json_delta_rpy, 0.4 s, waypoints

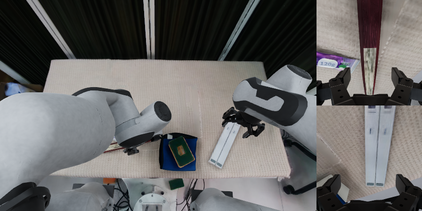R 298 -323 126, -28 20 -94, -46 -88 -5, 85. L 237 133 64, -16 48 -87, -95 -31 0, 63. Camera 106 -10 857, 36 1 -93, 5 -100 1

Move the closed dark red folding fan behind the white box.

{"right": {"position": {"x": -14.5, "y": -8.4, "z": 11.2}, "rotation": {"roll": -2.1, "pitch": 1.1, "yaw": -0.5}, "grip": 1.00}, "left": {"position": {"x": 2.3, "y": -3.0, "z": -3.5}, "rotation": {"roll": 0.0, "pitch": 0.0, "yaw": -1.5}}}
